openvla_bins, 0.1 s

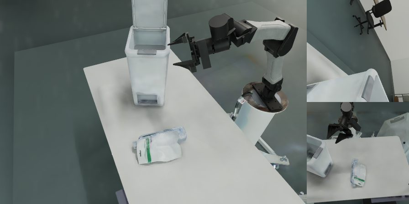R 76 -182 812, -94 21 26, -30 -88 -37, 74. Camera 842, 0 -68 -73

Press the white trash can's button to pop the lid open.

130 128 127 128 128 127 255
